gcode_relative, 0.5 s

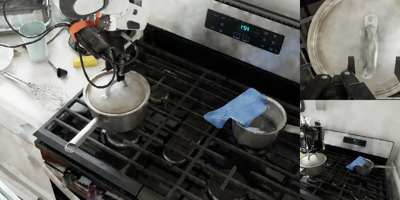R 439 -187 213, -2 0 -100, 21 98 -1, 49. Camera -151 -819 1008, 52 45 -73, 65 -76 0

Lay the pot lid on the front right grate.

G91 G1 X0.6 Y0.0 Z-20.3 A-0.1 B-0.3 C-0.2 S50.1
